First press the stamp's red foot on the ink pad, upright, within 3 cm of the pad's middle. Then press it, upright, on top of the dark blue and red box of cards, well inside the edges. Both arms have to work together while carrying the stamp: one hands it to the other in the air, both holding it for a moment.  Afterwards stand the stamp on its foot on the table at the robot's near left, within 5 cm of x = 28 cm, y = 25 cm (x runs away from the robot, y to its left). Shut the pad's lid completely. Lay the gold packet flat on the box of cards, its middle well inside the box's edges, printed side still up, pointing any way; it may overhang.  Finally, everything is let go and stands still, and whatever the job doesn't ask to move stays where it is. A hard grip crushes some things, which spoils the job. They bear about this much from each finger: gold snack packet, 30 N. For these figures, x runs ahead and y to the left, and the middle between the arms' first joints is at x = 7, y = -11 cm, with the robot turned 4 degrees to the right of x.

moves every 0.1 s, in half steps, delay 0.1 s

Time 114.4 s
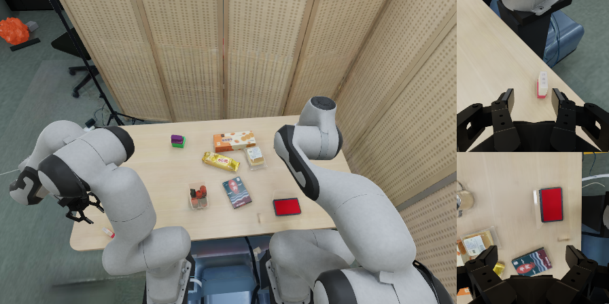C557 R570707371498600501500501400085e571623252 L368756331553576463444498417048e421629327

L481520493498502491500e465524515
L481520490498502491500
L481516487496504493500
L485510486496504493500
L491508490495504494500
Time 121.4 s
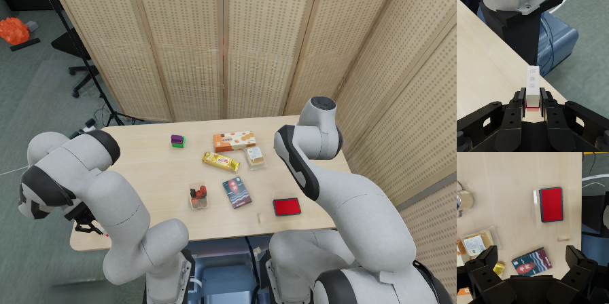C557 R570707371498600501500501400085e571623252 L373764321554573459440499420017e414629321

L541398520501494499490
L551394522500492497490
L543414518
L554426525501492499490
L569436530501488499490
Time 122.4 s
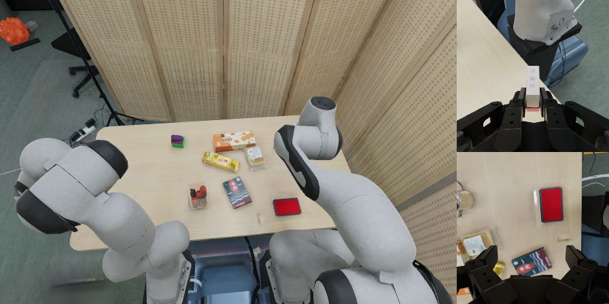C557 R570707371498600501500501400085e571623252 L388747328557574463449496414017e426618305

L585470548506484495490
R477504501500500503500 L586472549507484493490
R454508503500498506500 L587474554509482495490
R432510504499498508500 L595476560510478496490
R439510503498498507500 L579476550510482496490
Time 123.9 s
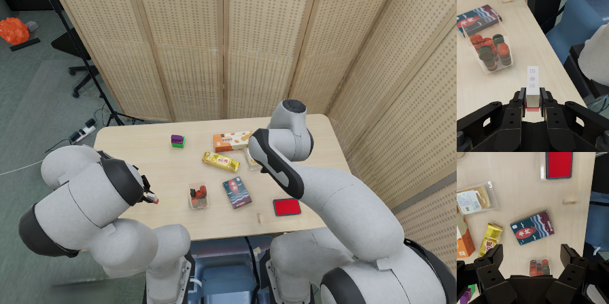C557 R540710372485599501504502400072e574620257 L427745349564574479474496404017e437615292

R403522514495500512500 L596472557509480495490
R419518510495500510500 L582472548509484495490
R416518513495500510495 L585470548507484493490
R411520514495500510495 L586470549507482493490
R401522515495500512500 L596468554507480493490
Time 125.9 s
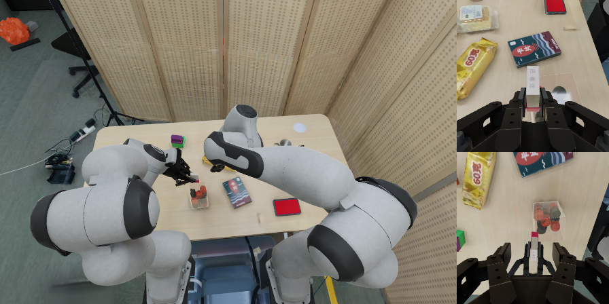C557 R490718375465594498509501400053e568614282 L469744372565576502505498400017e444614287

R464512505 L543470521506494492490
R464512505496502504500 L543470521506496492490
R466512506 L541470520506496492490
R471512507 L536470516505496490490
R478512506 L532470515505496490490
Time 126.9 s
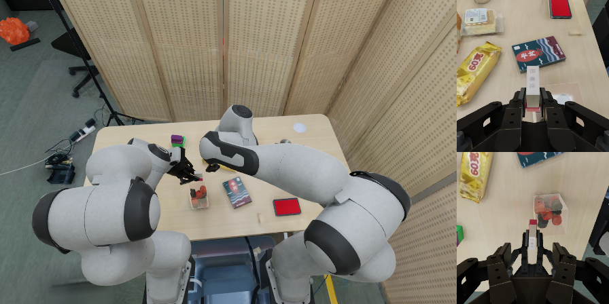C557 R486719376463593497509501400053e566614285 L473744374565576504508498400017e445614287

R490508504 L516476510505500493490
R494504502 L507484507503500495490
L501490504
hold
R503496500
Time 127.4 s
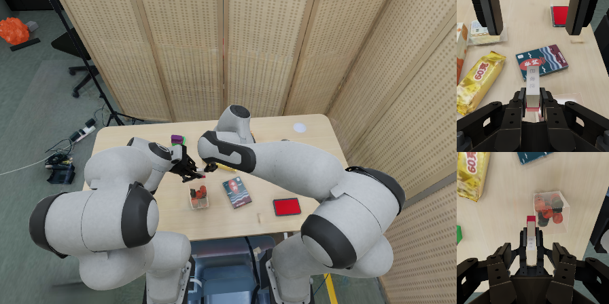C557 R484720376463593496508499400053e565614287 L476740376568573506509500400017e444614285

R504496499
R503498497 L500504500
R503498497 L500504500
R503498497 L500504500
R503498497 L500504500
R503498497 L500504500
R503498497 L500504500
R503498497 L500504500
R496518498 L500504500
R489532499 L500504500
R485542498 L500504500
R483550499 L500504500
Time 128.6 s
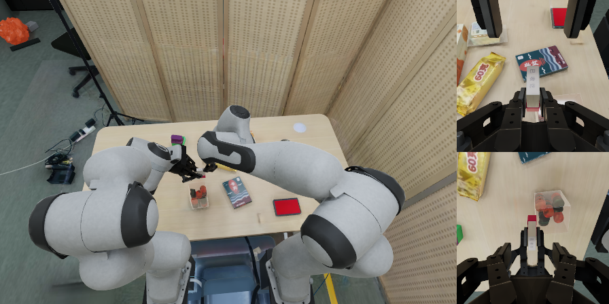C557 R483721376463593497507500400053e565614288 L476740375568573506509500400017e444614285

R483552499 L500504500
R484548503 L500504500
R487542503 L500504500
R488536505
R490528504
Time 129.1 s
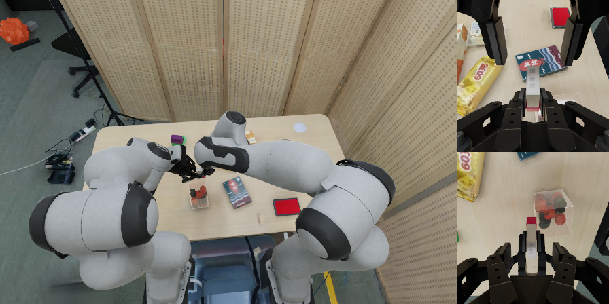C557 R481727376463593497507499400053e563614292 L476740375568573506509500400017e444614285

R490526504
R489526502
R489528502
R491524502
R494520502
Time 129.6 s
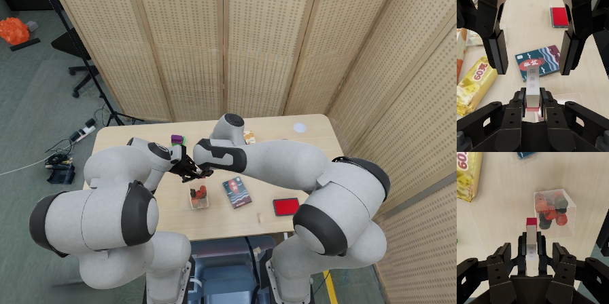C557 R480729376463593497506499400053e562615294 L476740375568573506509500400017e444614285

R496516504
R496514504
R496514504501496501460
R497512503501496501460
R497510503501496501460
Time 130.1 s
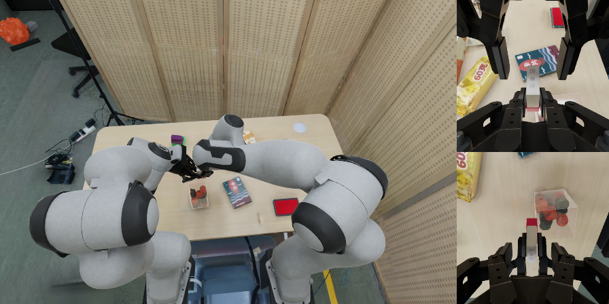C557 R479731376463593497507500400034e561615295 L476740375568573506508500400017e444614285

R499506501500498500466
R499502501500500500482
R499498501500500500487
R499498501500500500487
R499498501500500500487
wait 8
L500498500500500500534
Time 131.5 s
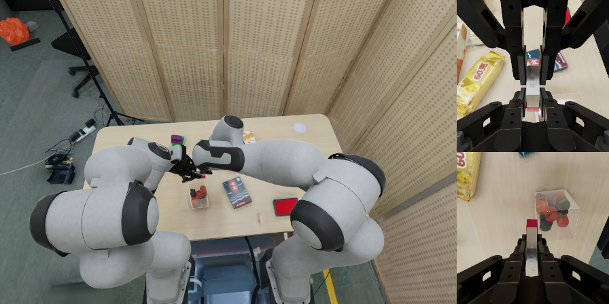C557 R479732376463593497508500400013e561615296 L476741375568573506509500400017e444614285

L500498500500500500534
L500498500500500500534
L499500499500500500524
R503504497 L497500497500500500512
R506504498 L497502497
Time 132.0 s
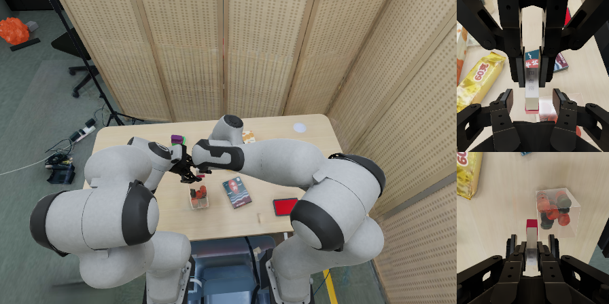C557 R479731377462592497508500400013e561615296 L476740376568573506508500400051e444614285

R506504498 L497502497
R506502498 L497502497
R504500499 L497502497
R504500499
R504500499
R504500499
R533502492500496500490 L478480496
R562506485500494500490 L457458493
R573506483500494500490 L449450494
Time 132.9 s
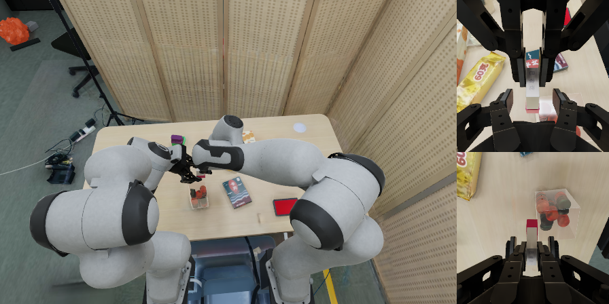C557 R480732376463593496509500400013e561615296 L475740375568573505508500400051e444614285

R589500477500494500490 L434440494
R597492471501492501490 L425436494
R601488467503490503490 L417436491
R583486470503494503490 L432450493
R584486468504494504490 L428460491
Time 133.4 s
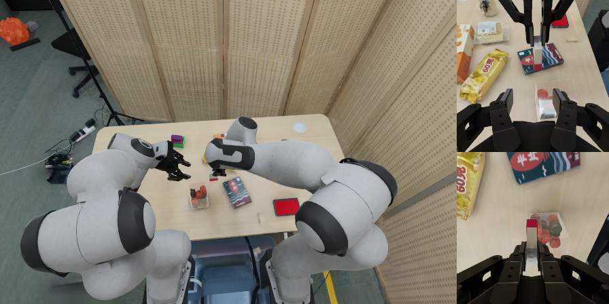C557 R496736375465593493515498401013e565614291 L461731375569572506508501400051e443615278

R587488466503492503490 L423468491
R596492463501492504490 L411472490
R580492470501494504490 L424476492
R584492471503494503490 L420476494
R587492469503492503490 L417478493
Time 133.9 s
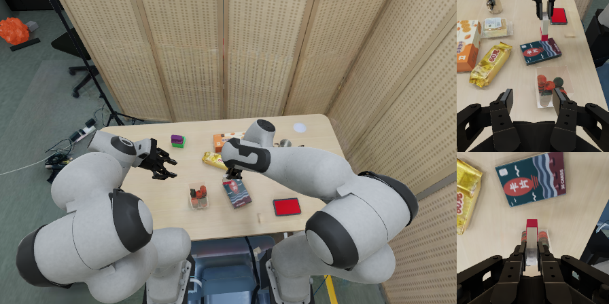C557 R510737371464593491518498402013e569614284 L448726373569572507510500401051e443615276

R596494466504490502490 L406480493
R583492470504492502490 L421486495
R585492470506492500490 L417488496
R590494469504490499490 L411492496496506504500
R598496466504488499490 L401492497496506504500
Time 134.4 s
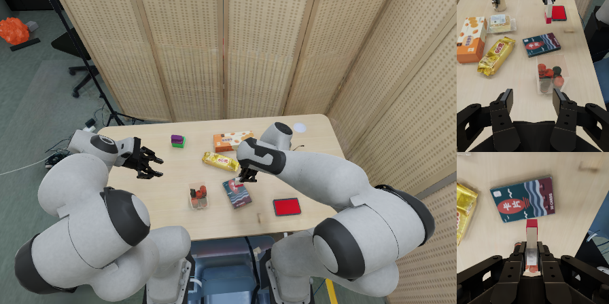C557 R523738368463593490522499403013e572615279 L436722372569572509511502401051e442615276

R583494470503490500490 L415496498496506504500
R585496470504492502490 L411496499496506504500
R587496469503490500490 L409496497496506504500
R596498466503490500490 L400492495496506504500
R578496471503492500490 L415494498496506504500
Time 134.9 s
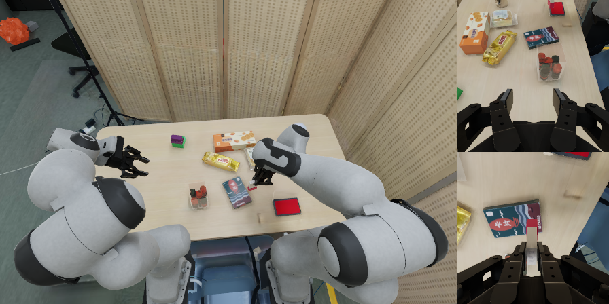C557 R540739365464593488528498404013e575616274 L420719371569572509511502401051e439615282

R578496471504492502490 L411494496496506504500
R583496470506490500490 L408494496496506504500
R593498466506488500490 L398492494494506502500
R576496471504490502490 L414494496493506504500
R577496469504492502490 L411494496493506504500
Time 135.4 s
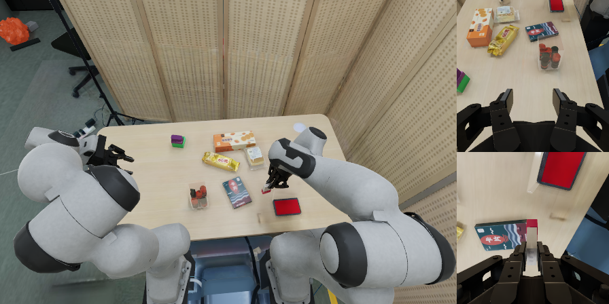C557 R556740362465593486533498406013e576616271 L405716370569572510511502401051e436615288

R580498470503490500490 L408494496494506505500
R588500467503490500490 L401492494494506505500
R571498472504492502490 L415496495496506504500
R570508473504492502490 L427498495494506502500
R573518473503490500490e492500499 L438500496493506504500
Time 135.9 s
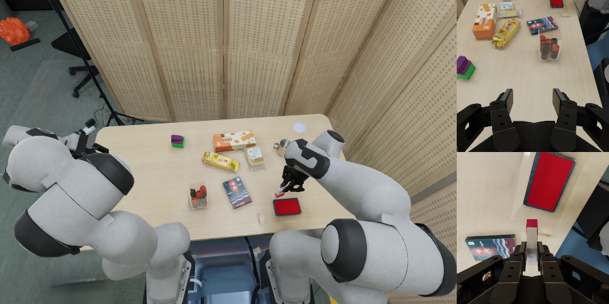C557 R569741359465592485537499407013e576616270 L393714369569572510512503401051e432616294

R580530470503490500490e495496515 L444500496493508504500
R563528474500492500490 L455500497494508505500
R549552480500494500490 L468502497496506504500
R533574487499494499490 L478504496496506504500
R527590492499494499490 L485504495496506504500
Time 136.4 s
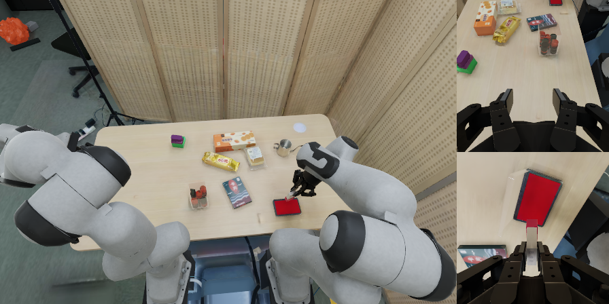C557 R580745355464592486540501408013e575616272 L386713370569572509511502401051e429617299

R519596491497494497490 L488504495496506504500
R509588495 L486502496496506504500
R500574500 L487502498497504503500
R497560503 L492502499
R498542504 L494504500
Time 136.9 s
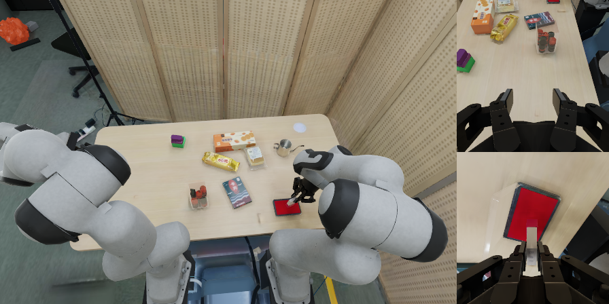C557 R583760354467593484542499409013e577614287 L385713369568573507509501400051e429617300

R500534506
R501528507
R501526507
R501520507
R501520507
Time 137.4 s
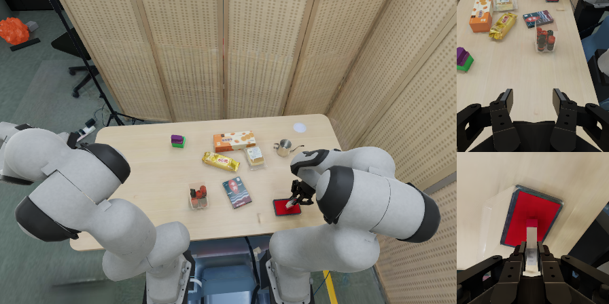C557 R582765353467593483542499409013e578615294 L384714369568573506509500400051e428617301

R501522507
R499524508
R501522507 L503498500
R501516507 L503498500
R502516506 L503498500
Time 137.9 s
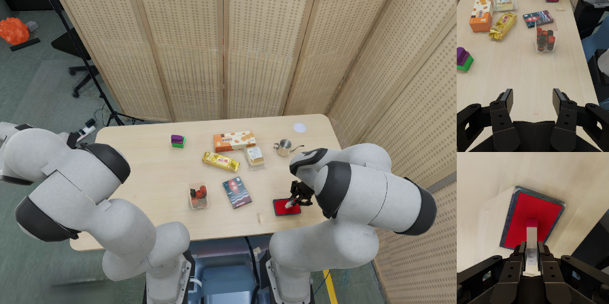C557 R582767354466593484542500409013e578615297 L384714369568573506509500400051e428617301

R502516506 L503498500
R502516506 L503498500
R502516506
R504516504 L503498500
R504516502
R504516502
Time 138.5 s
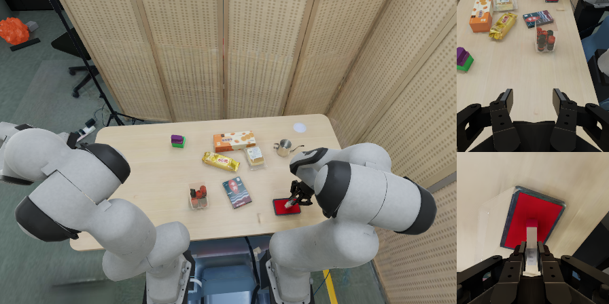C557 R582767354465592484542500409013e578615296 L384713369568573506508500400051e428617301

R504516502
R504516502
R504514502
R504514502
R504514502
R504514502
R504514502
R504514502
R504514502
R504514502
R504478502
R504442502
R496394504
R483352507503498500490
R445344519506492500490
R411356526508486501490
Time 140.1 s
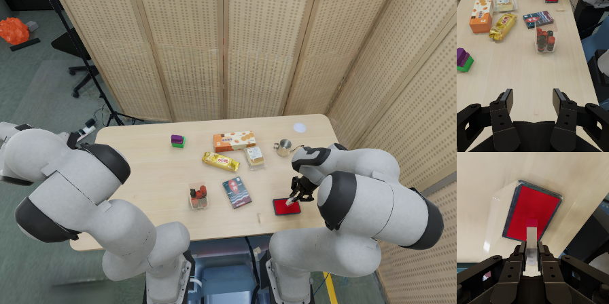C557 R581757356465592480544498410013e578614289 L385714369568573506508500400051e428617301

R398402523507482496490
R395446520503480495490
R398476518500482497490
R423488512499486499490
R428492518497488500490
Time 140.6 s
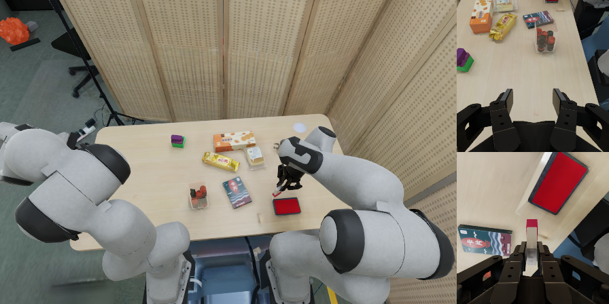C557 R563742361468593480555501417013e576615275 L385713369568573506508500400051e428617301

R426494525497488500490
R416496532497486500490
R430500530499490499490
R424502532497488497490
R421502535499488499490
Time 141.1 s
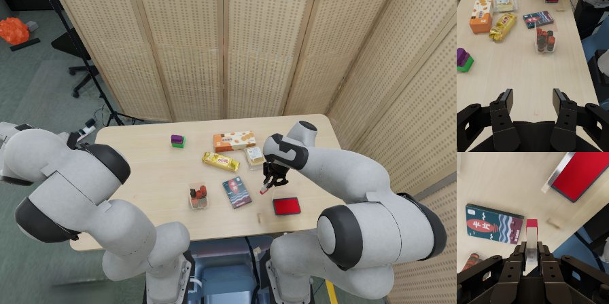C557 R549741364470593477564501423013e575615281 L385713369568573506508500400051e428617301

R413500537499486499490
R427500532499490499490
R424506532499490499490
R420512533499488499490
R413516537500488500490
